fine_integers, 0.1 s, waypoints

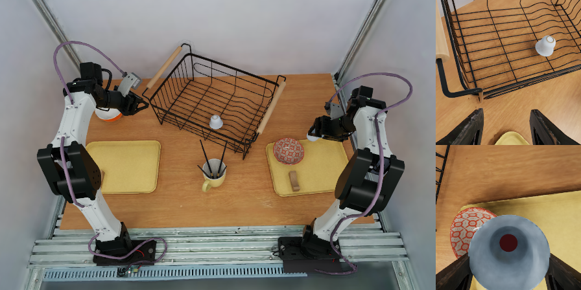R 358 -365 141, 28 34 -90, -4 -93 -36, 56. L 461 249 216, 40 -62 -67, -72 -67 18, 39. Camera -130 -22 951, 49 1 -87, -2 -100 -2
35816,-36484,14109,-27520,1334,-3848,5584,46060,24853,21565,23325,-9153,9044,3928

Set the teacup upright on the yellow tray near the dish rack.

35511,-39837,12797,-28632,-153,-5280,4312,45996,28824,18190,24970,-9918,7431,3554
